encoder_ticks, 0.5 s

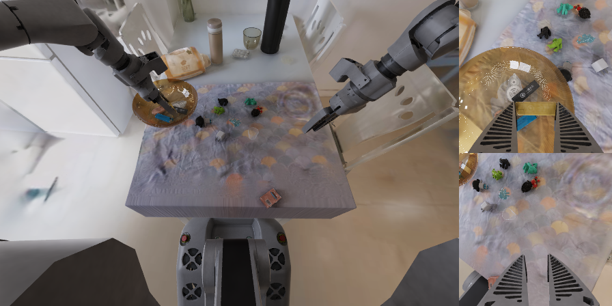R joints 20 -76 -72 -104 112 -79 -9, 435 -253 141, 3 35 -94, 40 -86 -31, 43. L joints -34 62 100 -92 -51 47 -37, 583 259 85, 20 -28 -94, -83 -56 -1, 76. Base. Head 0 60. Camera 50 26 633, 51 -1 -86, 0 -100 0
2277,1180,1232,869,3320,1145,1946,43,1659,2752,3183,1002,1473,2583,1630,76,0,0,2048,2048,2728

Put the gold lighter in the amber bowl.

2277,1180,1232,869,3320,1145,1946,44,1726,2756,3160,1058,1515,2524,1607,70,0,0,2048,2048,2728
